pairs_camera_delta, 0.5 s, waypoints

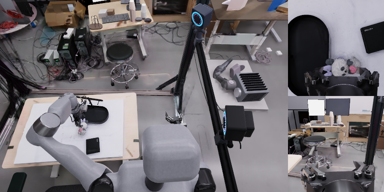R 210 111 1339, -22 -63 75, 97 -20 11, 88. L -460 194 1316, 0 56 83, -7 83 -55, 88. Camera 1307, 0 -56 -83

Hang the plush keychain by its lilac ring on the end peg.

L: position x=+7 y=+17 z=+21 rotation rx=+0.0 ry=-0.4 rz=-0.3 grip=-7
